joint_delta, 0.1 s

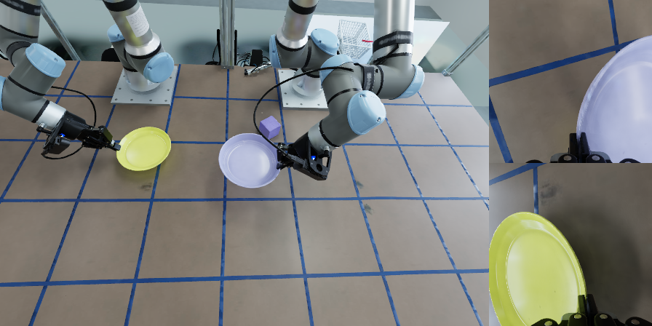R joints 46 -84 134 -113 -62 -51, 380 -379 60, 0 62 -79, 1 -79 -62, 4. L joints -86 -100 -115 -62 68 18, 485 175 133, -10 -39 -91, -22 -89 41, 5. Camera 814 22 708, -50 6 -86, 2 100 6

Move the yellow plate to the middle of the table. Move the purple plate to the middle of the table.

R500500500500500500496 L369482555494484413495
